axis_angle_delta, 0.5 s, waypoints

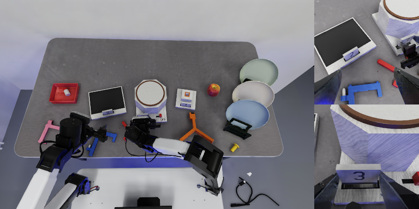R 327 31 54, 85 4 -52, 4 -100 -1, 51. L 241 213 209, 66 -25 -71, -35 -94 1, 69. Camera -1 -6 942, 41 -4 -91, -2 -100 3

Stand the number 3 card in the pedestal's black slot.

right position: -0.2 -0.1 -0.7; rotation: 0.70 -0.66 0.28 0.3; gripper: 1.1
left position: 0.0 0.0 0.0; gripper: 6.9
